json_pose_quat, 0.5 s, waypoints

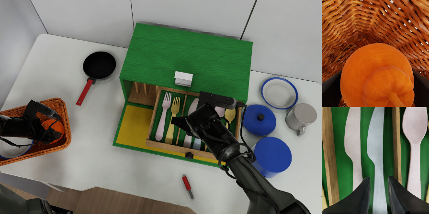R 332 -103 190, 29 -5 -96, -7 -100 3, 22. L 279 402 51, 33 -29 -90, -32 -93 18, 76. Camera 12 -48 990, 42 8 -91, 20 -98 0
{"right": {"position": [0.332, -0.103, 0.190], "rotation": [0.020, 0.988, -0.032, 0.147], "gripper": 0.022}, "left": {"position": [0.279, 0.402, 0.051], "rotation": [0.122, 0.964, -0.142, 0.188], "gripper": 0.076}}

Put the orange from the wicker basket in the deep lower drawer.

{"right": {"position": [0.311, -0.089, 0.227], "rotation": [-0.094, 0.975, 0.028, 0.200], "gripper": 0.021}, "left": {"rotation": [0.119, 0.964, -0.143, 0.187], "gripper": 0.070}}
